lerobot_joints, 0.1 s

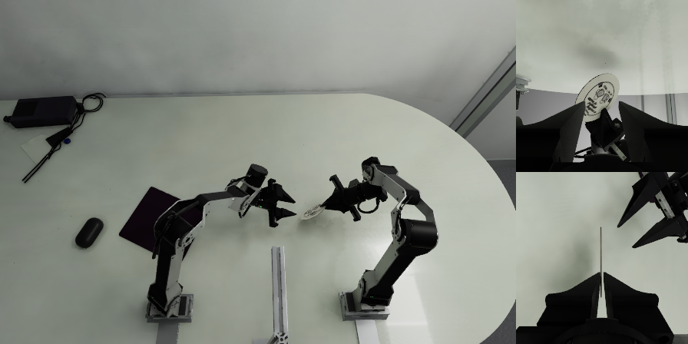R joints -7 102 60 -54 -46 30, 289 -198 104, 1 72 -69, 63 53 56, 3. L joints -38 115 63 7 42 33, 289 -95 95, -1 -86 -51, 100 -1 -1, 43. Camera -150 47 1004, 54 -3 -84, -2 -100 2
{"right_j1.pos": -7.1, "right_j2.pos": 101.6, "right_j3.pos": 59.7, "right_j4.pos": -54.1, "right_j5.pos": -46.0, "right_j6.pos": 29.8, "right_grip.pos": 4, "left_j1.pos": -38.1, "left_j2.pos": 114.7, "left_j3.pos": 63.1, "left_j4.pos": 6.8, "left_j5.pos": 42.4, "left_j6.pos": 33.0, "left_grip.pos": 49}

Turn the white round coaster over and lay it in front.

{"right_j1.pos": -7.0, "right_j2.pos": 102.0, "right_j3.pos": 60.3, "right_j4.pos": -54.9, "right_j5.pos": -45.8, "right_j6.pos": 56.6, "right_grip.pos": 0, "left_j1.pos": -38.9, "left_j2.pos": 113.5, "left_j3.pos": 65.2, "left_j4.pos": 4.5, "left_j5.pos": 41.8, "left_j6.pos": 32.4, "left_grip.pos": 47}
